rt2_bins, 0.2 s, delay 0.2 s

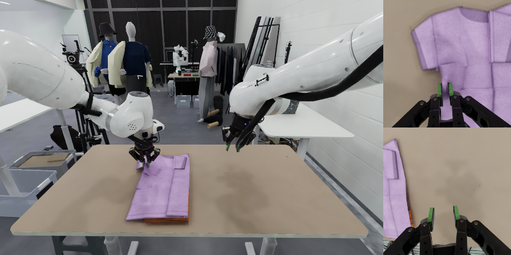R 531 -193 166, 17 17 -97, 1 -98 -17, 36. L 554 190 70, 18 6 -98, 2 -100 -6, 12. Camera -158 -32 563, 92 2 -40, 1 -100 -1

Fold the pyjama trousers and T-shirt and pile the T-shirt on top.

0 128 128 128 128 128 128 144 128 102 130 136 129 129 255
